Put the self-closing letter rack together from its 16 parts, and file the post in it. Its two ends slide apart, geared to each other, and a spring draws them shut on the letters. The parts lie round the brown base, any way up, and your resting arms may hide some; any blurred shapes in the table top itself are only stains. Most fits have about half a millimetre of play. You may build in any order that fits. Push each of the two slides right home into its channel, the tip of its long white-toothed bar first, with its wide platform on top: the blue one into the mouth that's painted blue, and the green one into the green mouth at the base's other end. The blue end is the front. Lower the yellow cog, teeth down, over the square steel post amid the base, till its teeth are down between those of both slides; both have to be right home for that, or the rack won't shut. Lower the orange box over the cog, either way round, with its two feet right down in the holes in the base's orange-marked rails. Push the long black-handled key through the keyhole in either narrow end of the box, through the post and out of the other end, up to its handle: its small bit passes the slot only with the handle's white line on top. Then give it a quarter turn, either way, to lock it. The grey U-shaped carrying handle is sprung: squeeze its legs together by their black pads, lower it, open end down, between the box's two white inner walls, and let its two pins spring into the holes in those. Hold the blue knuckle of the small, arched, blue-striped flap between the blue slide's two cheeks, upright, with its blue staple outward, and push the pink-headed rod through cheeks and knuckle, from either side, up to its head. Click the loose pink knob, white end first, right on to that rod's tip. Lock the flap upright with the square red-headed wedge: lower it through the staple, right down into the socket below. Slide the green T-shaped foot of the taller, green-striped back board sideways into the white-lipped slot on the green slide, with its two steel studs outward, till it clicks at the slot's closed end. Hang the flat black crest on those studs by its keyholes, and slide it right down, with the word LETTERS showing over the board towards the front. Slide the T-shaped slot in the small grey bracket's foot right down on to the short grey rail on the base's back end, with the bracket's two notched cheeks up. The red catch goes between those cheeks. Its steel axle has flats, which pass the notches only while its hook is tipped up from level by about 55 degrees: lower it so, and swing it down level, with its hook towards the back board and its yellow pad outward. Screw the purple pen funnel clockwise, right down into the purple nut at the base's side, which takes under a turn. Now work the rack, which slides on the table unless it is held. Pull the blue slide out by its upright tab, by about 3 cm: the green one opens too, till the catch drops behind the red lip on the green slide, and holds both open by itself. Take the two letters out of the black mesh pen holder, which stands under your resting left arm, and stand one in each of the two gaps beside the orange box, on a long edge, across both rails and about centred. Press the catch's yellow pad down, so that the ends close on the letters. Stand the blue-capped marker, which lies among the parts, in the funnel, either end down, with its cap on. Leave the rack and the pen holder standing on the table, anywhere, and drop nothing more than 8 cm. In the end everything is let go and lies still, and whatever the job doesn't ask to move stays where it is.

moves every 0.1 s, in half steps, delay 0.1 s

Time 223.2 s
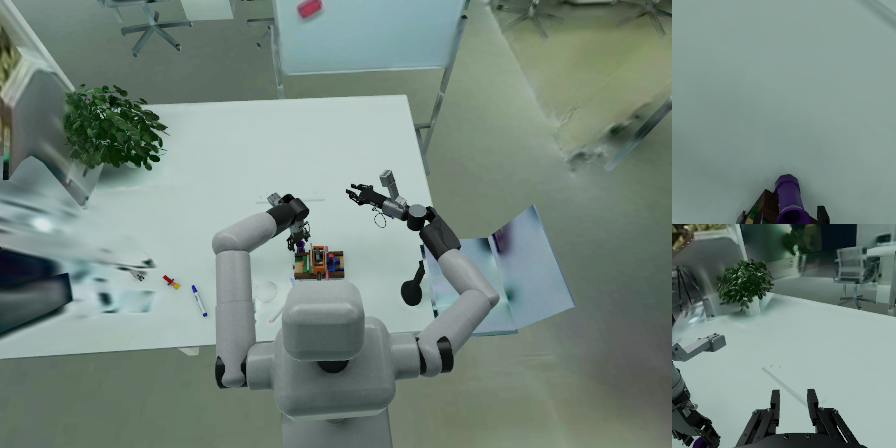C559 R514773450417515555556516581026e603754341 L467823419500600501578499562057e438712359

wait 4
L500500500500484500500
L500500500499468498500
L502502499499462498500
L500502500499460498500
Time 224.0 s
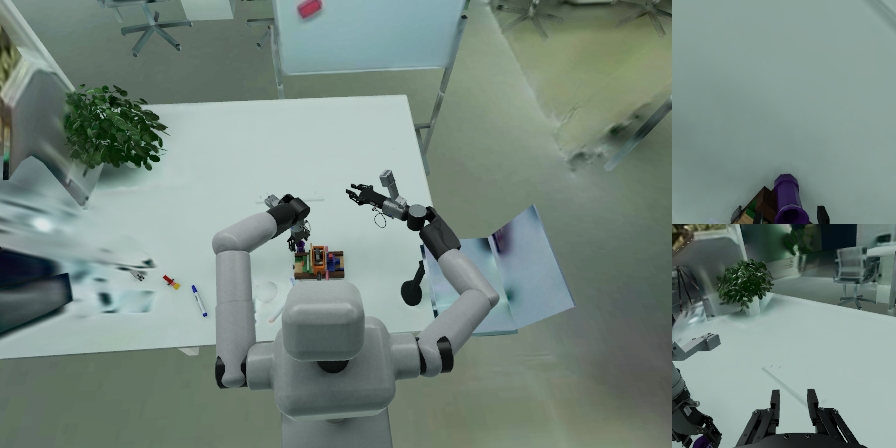C559 R514773450417515555556516581026e603754341 L467822419500600502565499576057e438713359

L501502497499462498500
L499502498500462500500e483516500
L499502498497462499500e483518500
L505502496499460496500
